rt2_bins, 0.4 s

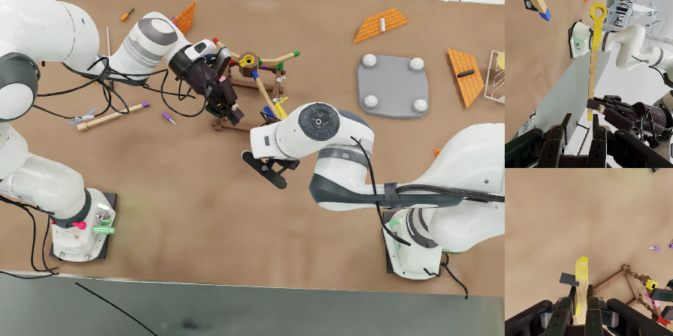R 118 -44 300, 20 21 -96, 51 81 28, 16. L 215 48 312, -66 -71 -23, 8 -37 93, 31. Camera -262 -6 1205, 35 0 -94, 5 -100 2

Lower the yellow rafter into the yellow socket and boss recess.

0 119 163 137 132 121 169 255 128 128 128 128 128 128 166
